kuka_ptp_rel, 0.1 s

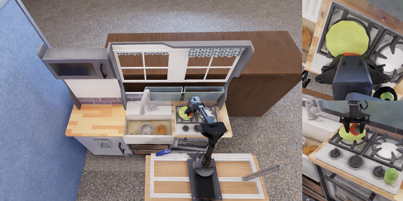R joints 6 14 15 0 59 -19, 327 43 65, 1 0 -100, 44 -90 1, 39. Camera -212 242 1057, 53 5 -84, 4 -100 -3

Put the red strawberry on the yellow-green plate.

PTP_REL {A1 0.88, A2 0.90, A3 -1.19, A4 -0.07, A5 0.02, A6 0.91}
GRIP(0.0)
